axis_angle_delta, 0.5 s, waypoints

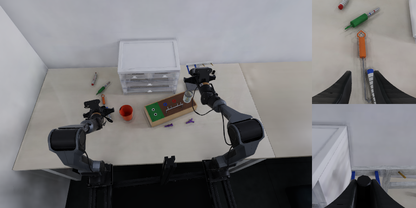R 464 -223 248, 96 7 -26, 7 -100 -2, 15. L 344 314 89, 76 10 -64, 16 -99 4, 25. Camera -159 30 990, 50 -3 -87, -5 -100 1

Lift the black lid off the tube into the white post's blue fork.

right position: 1.2 -0.2 -0.1; rotation: -0.80 0.41 0.43 0.3; gripper: 0.9
left position: 3.8 0.3 -2.3; rotation: 0.43 -0.59 0.68 4.0; gripper: 2.4
